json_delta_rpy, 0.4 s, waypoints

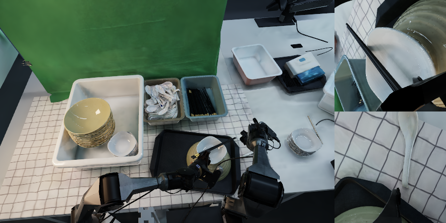R 236 -442 116, 11 -25 -96, -91 -42 0, 71. L 197 -223 115, 52 -52 -68, -52 44 -73, 23. Camera -129 -47 990, 57 -2 -82, -7 -100 -3

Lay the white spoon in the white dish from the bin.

{"right": {"position": {"x": 16.4, "y": -10.6, "z": -60.6}, "rotation": {"roll": 8.8, "pitch": 13.5, "yaw": -5.1}, "grip": 0.30}, "left": {"position": {"x": -17.6, "y": 21.9, "z": 32.0}, "rotation": {"roll": 0.7, "pitch": 0.5, "yaw": 0.0}, "grip": 0.24}}
